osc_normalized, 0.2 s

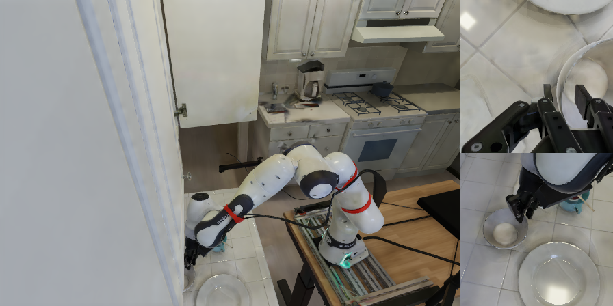R 671 -76 64, 23 21 -95, 73 61 31, 31. Camera 656 510 1082, -21 -77 -60, -96 26 0

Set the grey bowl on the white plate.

[0.007, 0.008, -0.030, 0.000, 0.000, 0.000, 0.29]
